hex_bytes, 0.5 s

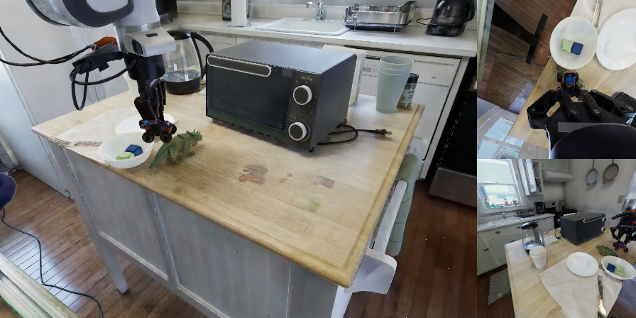R -197 301 611, 0 100 0, 7 0 100, 27. Camera 412, -2 55 84, 100 4 0

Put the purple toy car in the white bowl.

AFE8938A68077FE9BDFF4
